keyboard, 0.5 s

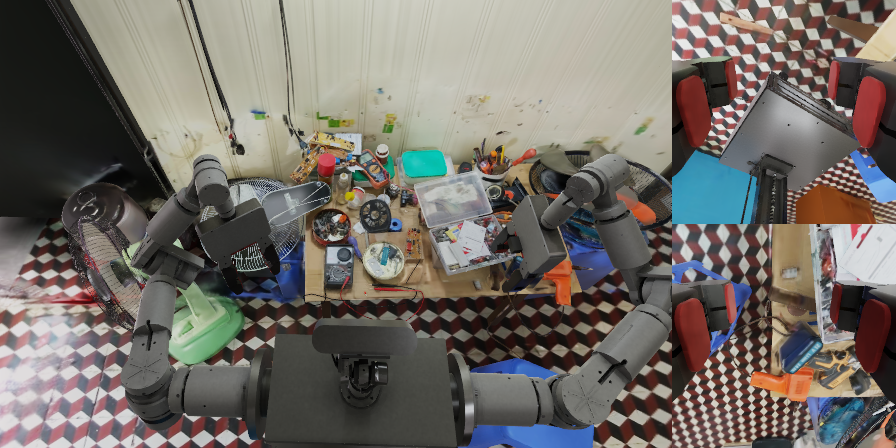R 504 1132 535, 0 100 7, -8 -7 99, 106. L -255 1160 518, 9 98 -16, 88 0 48, 106. Camera 1333, -1 85 52, 100 1 0

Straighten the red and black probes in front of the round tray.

R> d25 r1 w7 k1 q1
